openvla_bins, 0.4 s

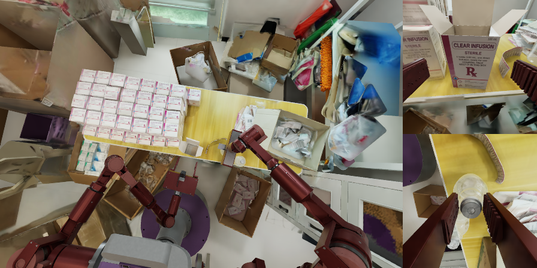R 134 83 892, 1 14 99, 29 -95 13, 27. L -75 150 923, 25 -88 41, 97 26 -4, 92. Camera 1022, 0 -13 -99

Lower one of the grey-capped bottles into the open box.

114 131 59 129 128 128 57 137 103 150 132 128 130 255
